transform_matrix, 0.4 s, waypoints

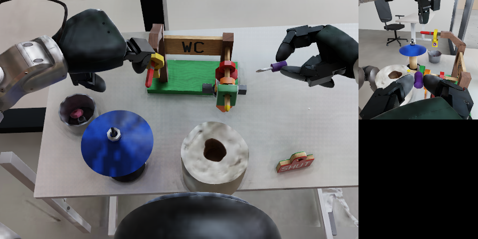R 380 -144 202, -23 94 -25, 97 24 -1, 12, tips -13 77 129, -13 98 127, -50 44 61. L 335 116 245, -5 -21 -98, 38 -91 18, 48, tips 30 57 123, 33 114 128, 53 42 46. Camera -8 5 766, 46 3 -89, 1 -100 -3
right matrix: -0.051 0.972 -0.231 0.380 0.247 0.237 0.940 -0.144 0.968 -0.009 -0.252 0.202; gripper: 0.012; thumb: -0.013 0.077 0.129; index: -0.013 0.098 0.127; middle: -0.050 0.044 0.061
left matrix: 0.925 0.377 -0.047 0.335 0.360 -0.910 -0.208 0.116 -0.121 0.175 -0.977 0.245; gripper: 0.048; thumb: 0.030 0.057 0.123; index: 0.033 0.114 0.128; middle: 0.053 0.042 0.046

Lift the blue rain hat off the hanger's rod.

right gripper: 0.000
left matrix: 0.682 0.680 -0.270 0.319 0.555 -0.721 -0.414 0.153 -0.476 0.132 -0.870 0.214; gripper: 0.046; index: 0.033 0.113 0.128
